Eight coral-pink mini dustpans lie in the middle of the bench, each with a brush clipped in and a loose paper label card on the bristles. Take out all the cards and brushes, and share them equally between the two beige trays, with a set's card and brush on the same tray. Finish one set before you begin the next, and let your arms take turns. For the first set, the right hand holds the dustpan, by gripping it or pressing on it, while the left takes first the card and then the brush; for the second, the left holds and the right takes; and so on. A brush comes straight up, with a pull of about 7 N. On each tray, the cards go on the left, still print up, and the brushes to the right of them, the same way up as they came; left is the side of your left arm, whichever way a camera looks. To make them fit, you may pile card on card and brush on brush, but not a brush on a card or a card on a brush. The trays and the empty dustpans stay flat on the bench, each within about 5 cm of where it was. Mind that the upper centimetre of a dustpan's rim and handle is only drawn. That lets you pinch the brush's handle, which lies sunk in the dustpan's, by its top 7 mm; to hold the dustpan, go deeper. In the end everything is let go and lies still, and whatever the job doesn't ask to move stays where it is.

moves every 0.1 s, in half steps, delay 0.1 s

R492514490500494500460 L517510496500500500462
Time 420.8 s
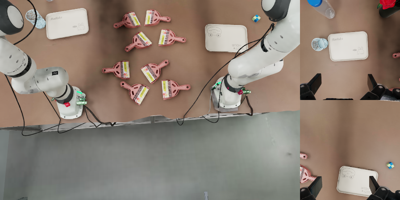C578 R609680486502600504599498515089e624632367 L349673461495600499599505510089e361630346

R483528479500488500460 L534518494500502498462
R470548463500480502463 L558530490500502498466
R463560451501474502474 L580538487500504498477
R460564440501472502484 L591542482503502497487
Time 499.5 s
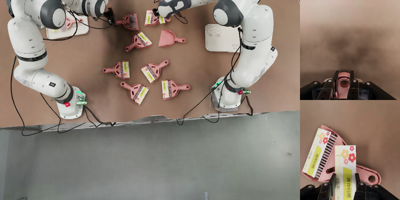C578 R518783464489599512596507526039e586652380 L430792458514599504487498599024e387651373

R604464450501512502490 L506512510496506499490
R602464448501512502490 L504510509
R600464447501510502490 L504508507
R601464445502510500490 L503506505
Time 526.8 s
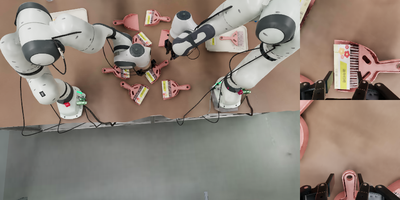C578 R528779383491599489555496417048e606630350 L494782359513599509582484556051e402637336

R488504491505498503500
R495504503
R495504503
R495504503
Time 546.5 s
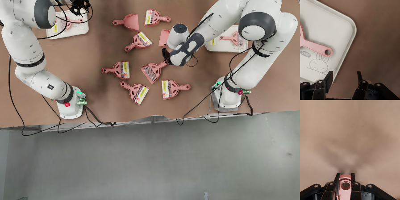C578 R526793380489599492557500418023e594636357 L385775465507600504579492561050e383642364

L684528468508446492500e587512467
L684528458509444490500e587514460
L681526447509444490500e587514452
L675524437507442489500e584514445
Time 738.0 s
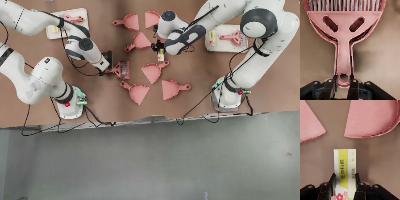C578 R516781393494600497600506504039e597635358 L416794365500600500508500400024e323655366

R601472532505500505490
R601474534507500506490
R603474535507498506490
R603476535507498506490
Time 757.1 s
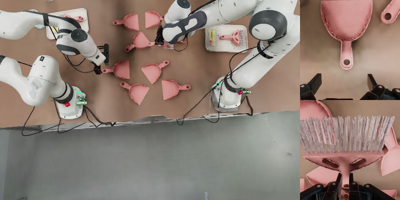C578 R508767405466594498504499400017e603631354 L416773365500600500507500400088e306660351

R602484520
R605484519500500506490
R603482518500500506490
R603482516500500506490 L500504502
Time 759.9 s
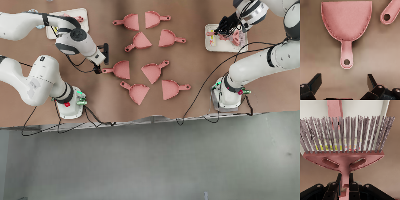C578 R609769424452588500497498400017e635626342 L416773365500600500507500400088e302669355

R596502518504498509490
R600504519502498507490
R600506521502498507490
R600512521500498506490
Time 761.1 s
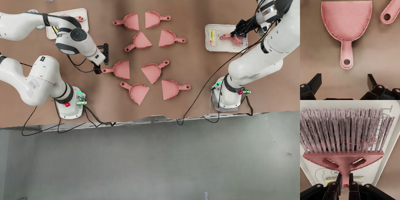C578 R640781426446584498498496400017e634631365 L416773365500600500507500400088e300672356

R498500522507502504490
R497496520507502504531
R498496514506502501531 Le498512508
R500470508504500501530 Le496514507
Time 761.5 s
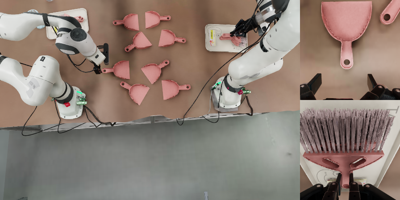C578 R639781428445584500498498400022e633632367 L416773365500600500507500400088e300673356

R500444502502500500520
R500444500502500500510
R500428494500502500540
R499426489500502500540
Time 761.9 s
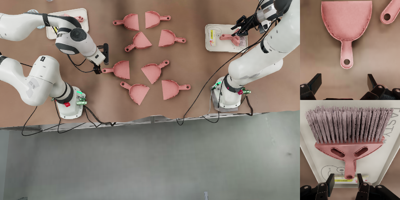C578 R640777430445583501498500400049e634631364 L416773365500600500507500400088e300674357

R498428485498502500537
R496434484498502500527
R495446480498502500517 Le498512508
R495458478498502500508 Le498514508
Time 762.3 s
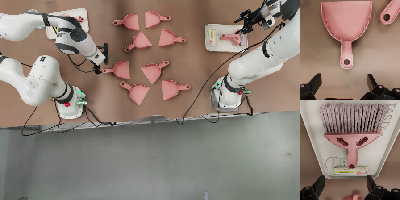C578 R640767432445583501498501400089e636628355 L416773365500600500507500400088e299675357

R496466476
R498470477
R500472477
R499472479
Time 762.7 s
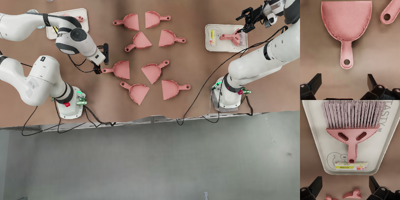C578 R639764432445583502498501400088e638627350 L416773365500600500507500400088e299676357

R499472479
R499478479
R499484479 Le499510506
R499488479 Le499510506
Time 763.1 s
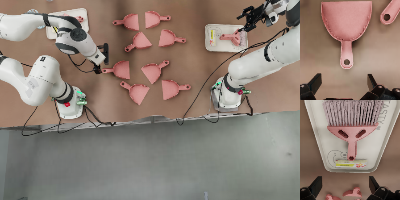C578 R639761432444583502498501400088e638627347 L416773365500600500507500400088e299677358

R499492479
R498494483
R497494489
R499496496
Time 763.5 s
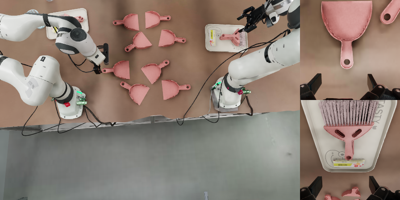C578 R639760429445584501498500400088e639627345 L416773365500600500507500400088e299678358

hold
hold
R503504503
R504506501
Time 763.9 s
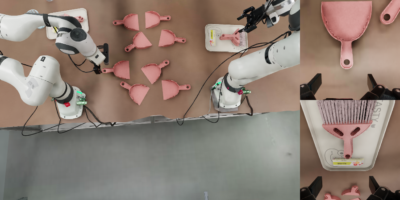C578 R639760429445583501497500400088e639627343 L416773365500600500507500400088e299678358

R504506501
R503506503
R503504503
R503504503
R503504503
R503504503
R501504502
R501504502
R501502502
R503502505
R501500504
R501500504
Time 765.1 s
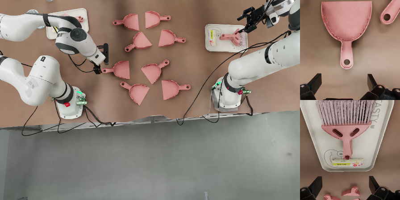C578 R639760428445583501497499400088e639627343 L416773365500600500507500400088e299678358

hold
hold
hold
hold
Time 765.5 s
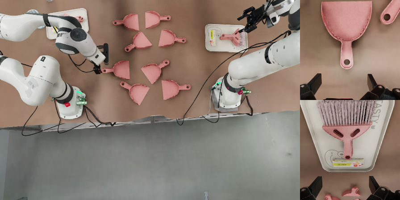C578 R639760429445584501497499400088e639627343 L416773365500600500507500400088e299678358

done
